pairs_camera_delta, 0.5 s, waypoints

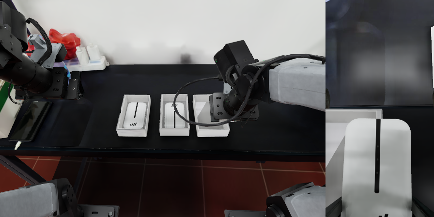R 178 14 568, 7 25 97, 100 -4 -6, 63. L -258 -41 524, 5 20 98, 100 1 -5, 97. Camera 519, -4 -65 -76

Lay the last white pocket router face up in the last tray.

R: position x=-8 y=-20 z=-1 rotation rx=+3.5 ry=-1.6 rz=+0.2 grip=-6 | L: position x=+0 y=+0 z=+0 rotation rx=+0.0 ry=+0.0 rz=+0.0 grip=+1
